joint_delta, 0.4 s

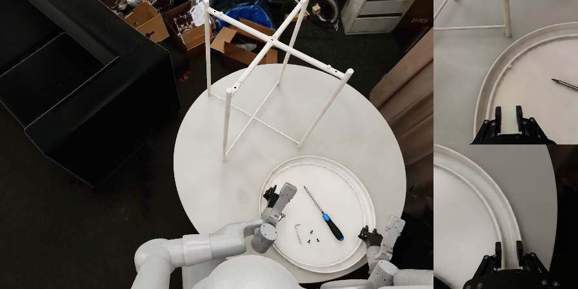R joints 1 109 -86 -126 102 -44 -32, 170 -527 50, 54 -43 -72, -52 -85 11, 22. L joints -34 -1 89 -87 -60 21 60, 358 -217 53, 71 -43 -56, -56 -83 -7, 22. Camera 128 49 1113, 39 -4 -92, -11 -99 0

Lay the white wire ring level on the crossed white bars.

R487421559498411592300501 L501508500490500501502501
